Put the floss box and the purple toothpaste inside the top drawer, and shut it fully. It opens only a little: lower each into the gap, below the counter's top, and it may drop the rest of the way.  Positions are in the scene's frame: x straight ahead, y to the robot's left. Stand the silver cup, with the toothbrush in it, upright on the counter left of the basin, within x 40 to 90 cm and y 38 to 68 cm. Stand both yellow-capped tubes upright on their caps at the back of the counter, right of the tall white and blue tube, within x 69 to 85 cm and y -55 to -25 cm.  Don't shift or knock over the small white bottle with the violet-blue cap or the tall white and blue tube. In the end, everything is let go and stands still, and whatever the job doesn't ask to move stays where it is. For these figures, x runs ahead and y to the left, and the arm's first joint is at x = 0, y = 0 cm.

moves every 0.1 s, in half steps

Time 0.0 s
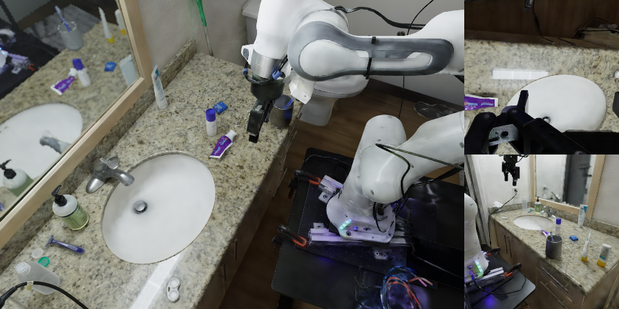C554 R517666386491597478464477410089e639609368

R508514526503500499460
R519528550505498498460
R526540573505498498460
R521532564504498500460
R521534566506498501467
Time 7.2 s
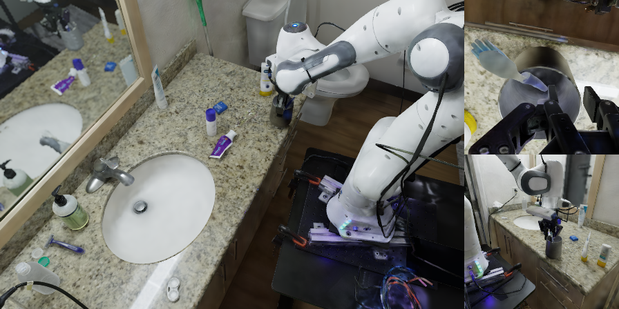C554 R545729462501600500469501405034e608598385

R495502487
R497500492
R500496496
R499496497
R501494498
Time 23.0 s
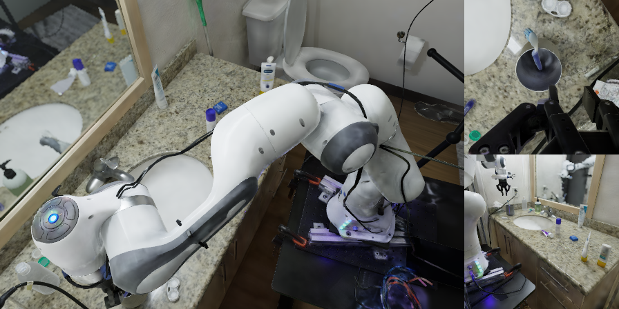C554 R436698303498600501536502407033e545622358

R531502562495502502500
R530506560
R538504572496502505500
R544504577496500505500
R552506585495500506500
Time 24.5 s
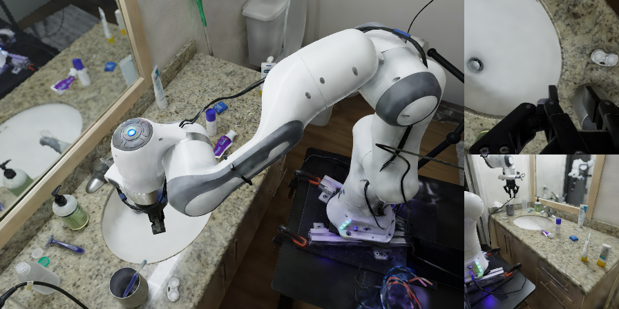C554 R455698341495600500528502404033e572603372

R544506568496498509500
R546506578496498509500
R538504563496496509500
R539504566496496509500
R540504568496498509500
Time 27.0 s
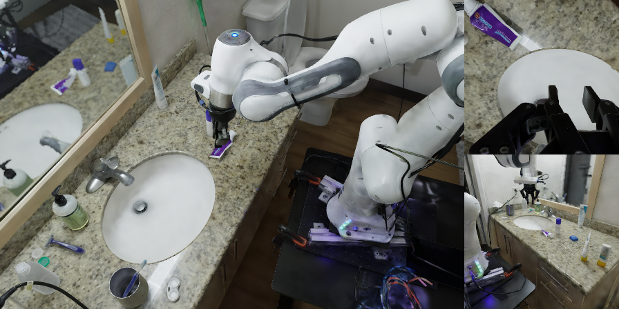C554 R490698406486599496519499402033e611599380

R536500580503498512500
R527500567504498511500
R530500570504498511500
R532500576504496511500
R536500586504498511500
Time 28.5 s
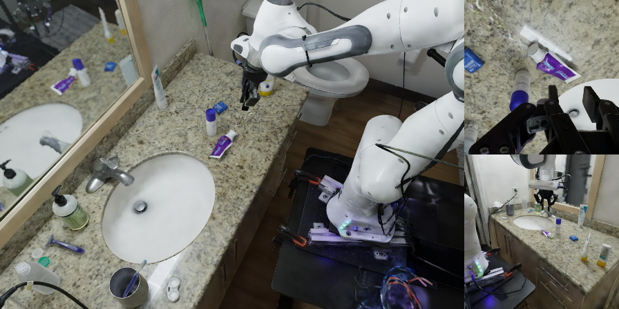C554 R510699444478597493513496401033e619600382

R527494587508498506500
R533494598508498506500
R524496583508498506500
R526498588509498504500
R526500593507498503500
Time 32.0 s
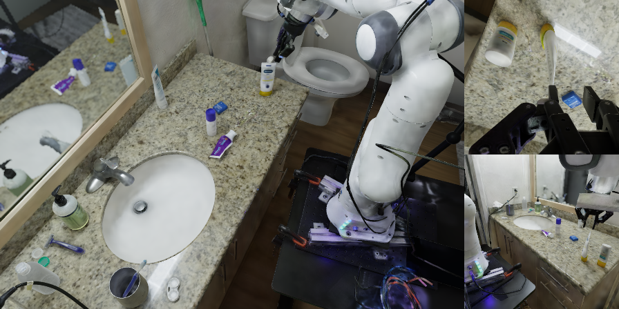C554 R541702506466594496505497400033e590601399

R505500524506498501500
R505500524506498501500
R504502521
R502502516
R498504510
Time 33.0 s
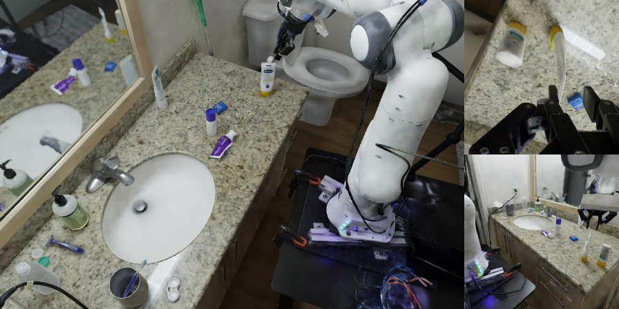C554 R542703510466594498506500400033e588602400

hold
hold
hold
R488526497499500502517
R477552496499502502517
R475570497500502500513
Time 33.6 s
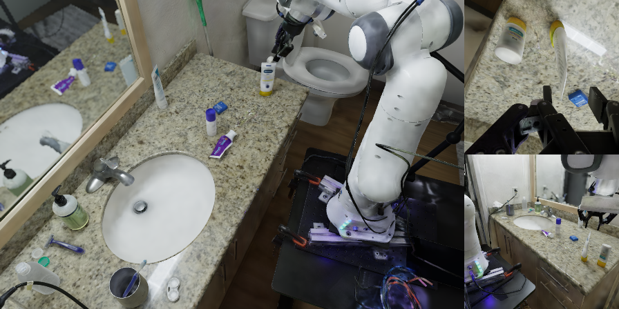C554 R539705510464593498505500400048e586602401

R486564498500500496505
R489562500
R491552500
R493548501
R496542500
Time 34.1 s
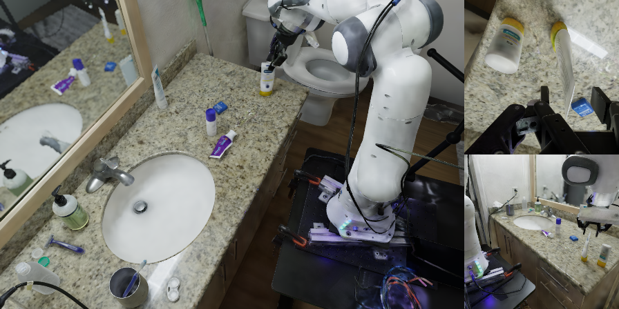C554 R536714510466594498505499400050e579604403

R498534499
R499528497
R499524497
R499524497
R500526496
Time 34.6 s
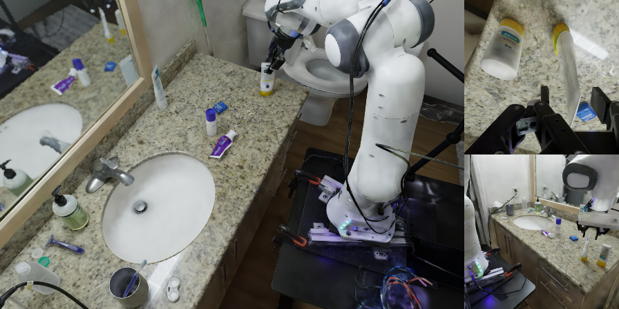C554 R535718510466594498505499400050e576606405

R500528496
R500522496
R502516496
R502512496
R503508497
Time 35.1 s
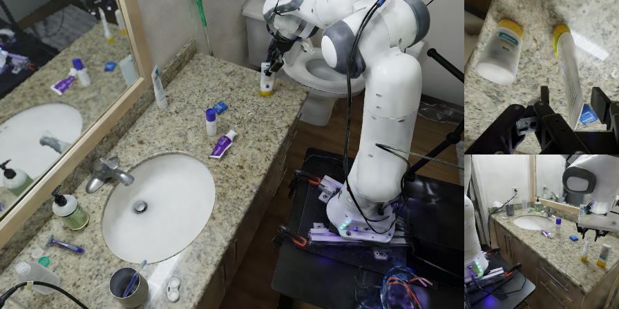C554 R534721510466594498505499400050e575606405

R503506497
R504506495
R502504496
R502502496
hold
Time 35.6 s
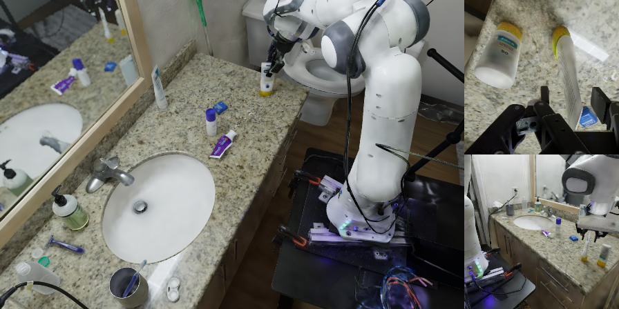C554 R535722509466594498505500400050e574606405

hold
hold
hold
R498498499500500500460
R498498499500500500460
R498498499500500500460
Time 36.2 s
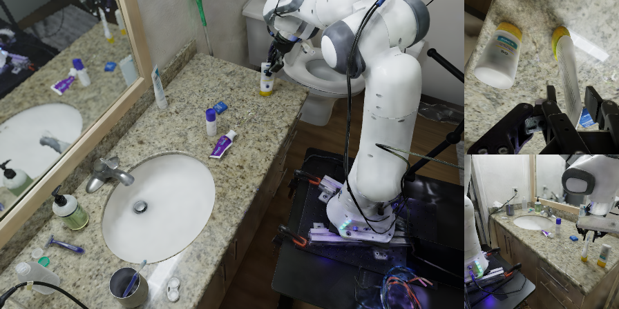C554 R535722509466594498505500400033e574606405

R498498499500500500463
R500498500499500502472
R500498500499500502481
R500498500500500500489
R500498500500500500490
R500498500500500500490
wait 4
R500474500
R500448500
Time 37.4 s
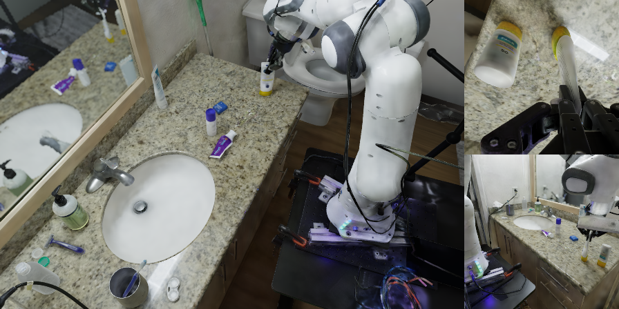C554 R535721510466594498506500400010e575606405

R500424500
R501408498
R501428494
R500454489
R503480488495502498490
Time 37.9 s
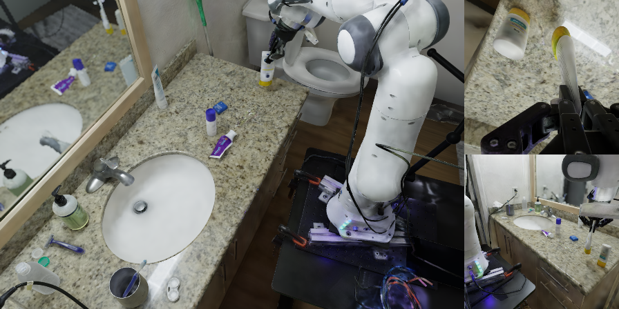C554 R534709511464593500506502400010e582603402

R503496488494502495490
R502502490494502495490
R504502491494502495490
R502500495495502496490
hold
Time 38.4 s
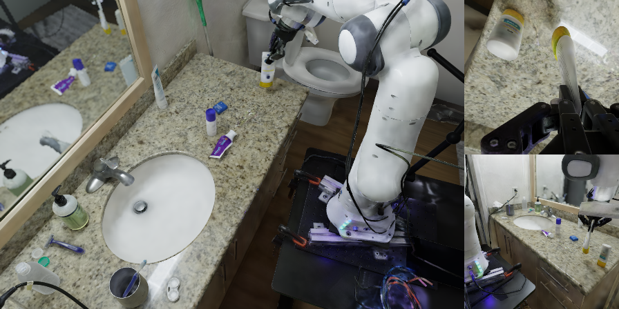C554 R534709509465594498505500400010e582603402

hold
R500498504
R500500504
R500500504
R500502504
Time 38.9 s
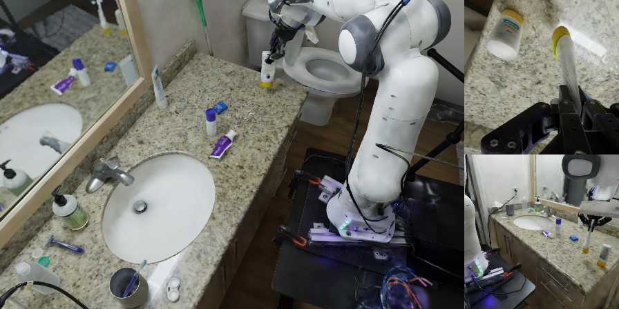C554 R535708509465594497505499400010e582603402

R501502503
R501504503
hold
hold
hold
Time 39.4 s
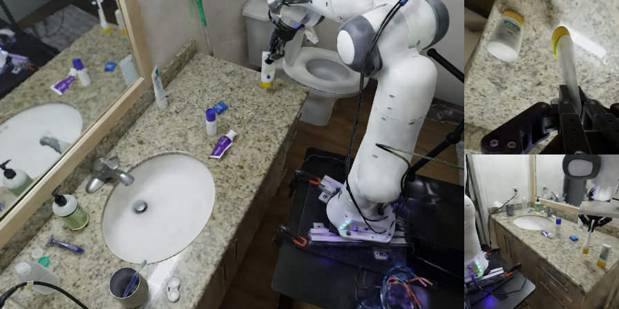C554 R535709509466594497505499400010e581603402

hold
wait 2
R471498502500504500490
R440500506500506500490
R412500506500508500490
R418504507502508501490
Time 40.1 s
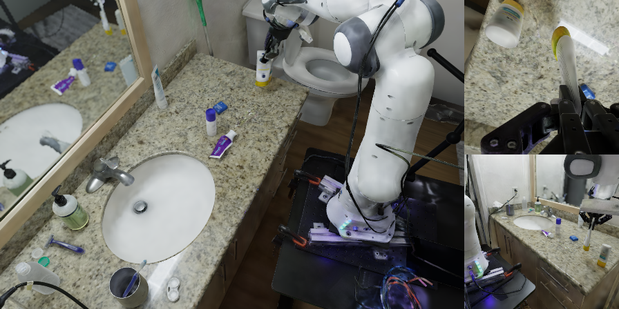C554 R528708509466594498503499400010e579604402

R414508510502508501490
R413508513502510501490
R406506519502512501490
R424504518504510500490
R419506519504512500490
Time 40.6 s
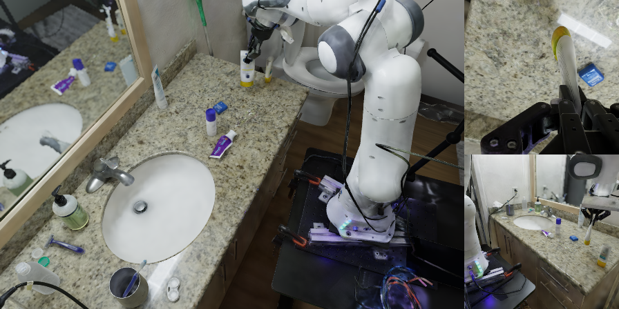C554 R513708510467594498499498400010e571607404

R414506521504512502490
R403506520504514502490
R421506519504510502490
R418508520504512502490
R414508521504512502490
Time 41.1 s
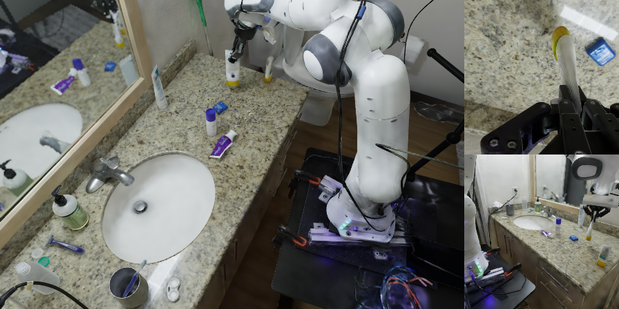C554 R499709511467594500494498400010e564611405

R404506523504514502490
R421506519504510502490
R417506520504510502490
R414506521504512502490
R402506522503514503490
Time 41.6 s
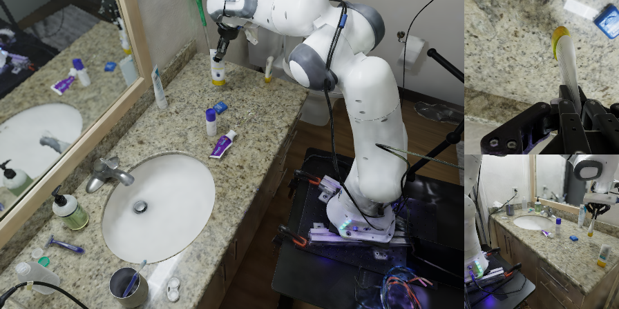C554 R484709512467594502488498401010e556616407

R419506519503512503490
R417508520504510502490
R414508521504512502490
R402506522501512503490
R419506519501510503490
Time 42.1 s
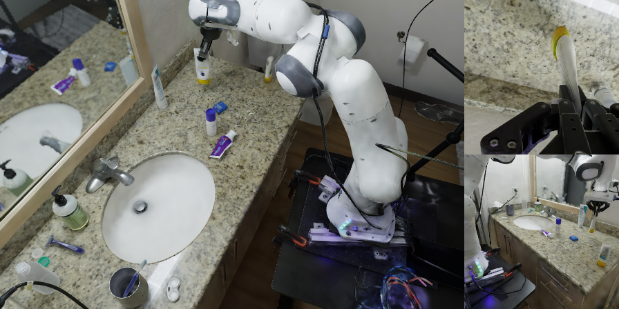C554 R469709514468594506483500401010e549622408

R418514520501510503490
R421518519498510504490
R435516517498508504490
R446528517498508504490
R459536519498506504490
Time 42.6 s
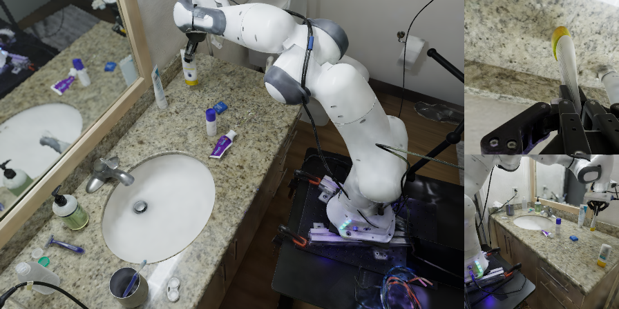C554 R457712514468595508479501402010e543629411

R471532516498506504490
R480534515498504504490
R485532515498504505490
R487528514499504506490
R489526515499504506490
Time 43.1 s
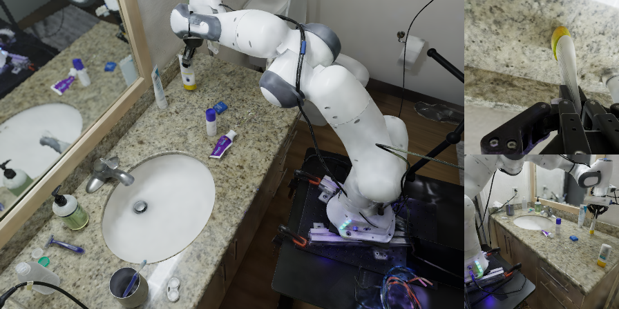C554 R455718515470595507478500402010e541633412

R489520515501504507490
R487518514501502507490
R490518513501502507490
R490520513501502507490
R492518514501502507490
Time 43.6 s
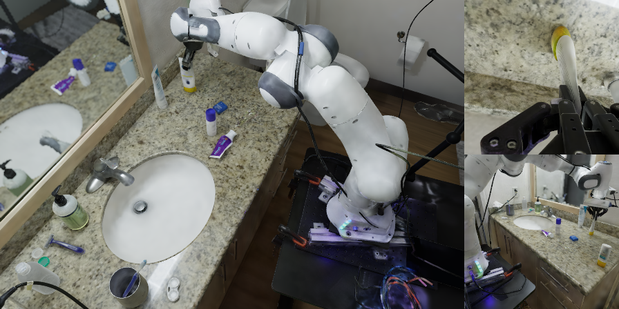C554 R455721515470595506477499403010e540634413

R492514514501502507490
R492510514503502508490
R492506514504502506490
R492506514504502506490
R492506512502500505490
